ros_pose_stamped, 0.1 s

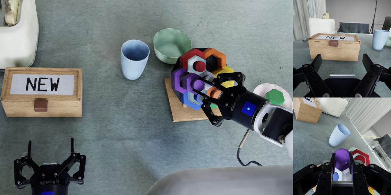R 444 -98 149, 73 58 -37, 67 -47 58, 27. L 351 255 80, 100 -1 -1, -1 -100 5, 88. Camera -24 178 845, 53 -17 -83, -11 -99 13
right_pose: {position: {x: 0.4437, y: -0.0977, z: 0.1495}, orientation: {x: -0.645, y: -0.516, z: -0.563, w: 0.000}}
right_gripper: {position: 0.0273}
left_pose: {position: {x: 0.3512, y: 0.2548, z: 0.0804}, orientation: {x: 0.711, y: 0.014, z: 0.702, w: 0.019}}
left_gripper: {position: 0.0882}

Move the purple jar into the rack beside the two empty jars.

right_pose: {position: {x: 0.4450, y: -0.0967, z: 0.1496}, orientation: {x: -0.636, y: -0.518, z: -0.572, w: 0.003}}
right_gripper: {position: 0.0000}
